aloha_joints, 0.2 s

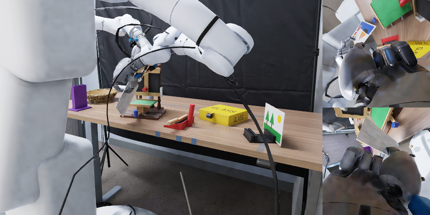R joints -62 -60 -21 -149 -91 45 2, 265 32 157, 57 27 -78, 8 -96 -27, 0, tips -40 -161 228, -38 -166 228, -20 -146 137, 1 -147 132, 19 -153 122. L joints -22 44 87 -88 -12 -51 -56, 371 29 241, -45 13 -89, 22 -94 -25, 26, tips -35 152 232, -33 185 232, -8 146 136, 12 148 131, 31 154 121. Camera -554 -615 336, 85 48 -23, 50 -87 1
[-0.392, 0.767, 1.526, -1.544, -0.205, -0.882, -0.976, 0.27, -0.035, 0.152, 0.232, -0.033, 0.185, 0.232, -0.008, 0.146, 0.136, 0.012, 0.148, 0.131, 0.031, 0.154, 0.121, -1.078, -1.047, -0.363, -2.595, -1.590, 0.784, 0.031, 0.00, -0.040, -0.161, 0.228, -0.038, -0.166, 0.228, -0.020, -0.146, 0.137, 0.001, -0.147, 0.132, 0.019, -0.153, 0.122]

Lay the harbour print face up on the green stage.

[-0.395, 0.767, 1.531, -1.544, -0.205, -0.882, -0.974, 0.30, -0.034, 0.152, 0.232, -0.033, 0.185, 0.232, -0.008, 0.146, 0.136, 0.012, 0.148, 0.131, 0.031, 0.154, 0.121, -1.036, -1.036, -0.385, -2.592, -1.577, 0.811, 0.033, 0.00, -0.040, -0.161, 0.228, -0.038, -0.166, 0.228, -0.020, -0.146, 0.137, 0.001, -0.147, 0.132, 0.019, -0.153, 0.122]
